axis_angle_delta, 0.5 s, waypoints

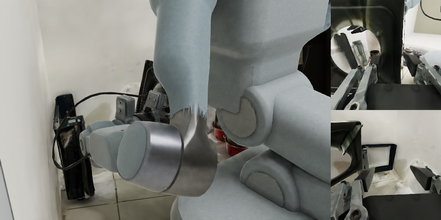R 368 -104 371, 66 67 -33, 72 -69 6, 77. L 181 39 346, 13 -99 -6, -99 -13 2, 45. Camera -484 672 762, 69 -59 -42, -65 -76 0

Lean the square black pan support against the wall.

right position: -1.3 1.9 3.0; rotation: -0.08 0.10 0.99 15.2; gripper: 7.8
left position: -1.4 -2.3 6.0; rotation: -0.98 -0.13 -0.12 15.8; gripper: 0.0
